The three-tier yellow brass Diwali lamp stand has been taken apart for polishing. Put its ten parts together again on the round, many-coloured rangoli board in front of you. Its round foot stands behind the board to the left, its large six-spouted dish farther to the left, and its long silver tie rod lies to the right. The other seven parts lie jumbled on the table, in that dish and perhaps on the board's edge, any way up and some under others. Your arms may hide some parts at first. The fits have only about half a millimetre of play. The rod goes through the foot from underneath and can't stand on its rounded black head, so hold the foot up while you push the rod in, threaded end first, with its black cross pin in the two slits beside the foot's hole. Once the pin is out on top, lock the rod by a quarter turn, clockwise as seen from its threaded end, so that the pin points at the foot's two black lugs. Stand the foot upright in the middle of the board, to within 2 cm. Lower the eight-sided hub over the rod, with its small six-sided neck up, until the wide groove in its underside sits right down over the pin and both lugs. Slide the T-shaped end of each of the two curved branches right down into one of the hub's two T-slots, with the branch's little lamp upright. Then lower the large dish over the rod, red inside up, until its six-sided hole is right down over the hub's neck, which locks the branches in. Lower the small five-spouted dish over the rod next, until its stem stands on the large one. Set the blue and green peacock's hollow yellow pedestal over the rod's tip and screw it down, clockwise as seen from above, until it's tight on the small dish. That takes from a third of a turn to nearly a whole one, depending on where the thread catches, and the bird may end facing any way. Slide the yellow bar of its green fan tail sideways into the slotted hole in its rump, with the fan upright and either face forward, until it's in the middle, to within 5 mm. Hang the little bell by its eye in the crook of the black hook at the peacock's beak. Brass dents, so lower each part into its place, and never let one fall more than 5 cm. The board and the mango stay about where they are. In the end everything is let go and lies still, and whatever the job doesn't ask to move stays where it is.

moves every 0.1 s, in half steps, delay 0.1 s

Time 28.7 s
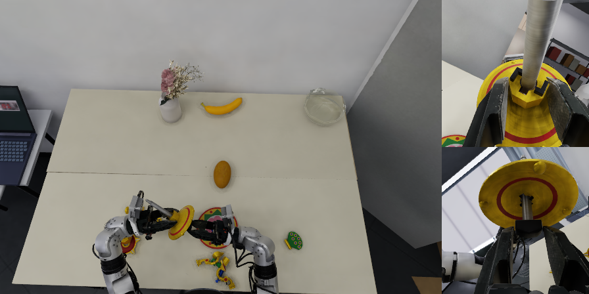C563 R475715295405470511493553585025e531747255 L469706300596475511499455411032e428735257

R490488506506506500490 L509504490497508499490
R488488507508506499490 L511504489497508499490
R488486507508506499490 L511504489498508501490
R488488507506506500490 L511504489498508501490
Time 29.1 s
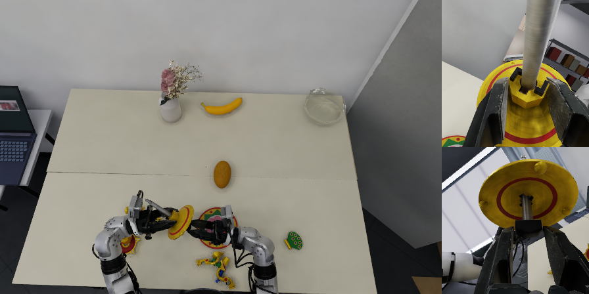C563 R474715295405470512494552585025e530747255 L468706300596474512499456410032e428735257

R489488504506504500490 L513506489496508501490
R490488506504504500490 L513506489496508500490
R491488506 L513506489496510500490
R491488504 L513506489496510500490
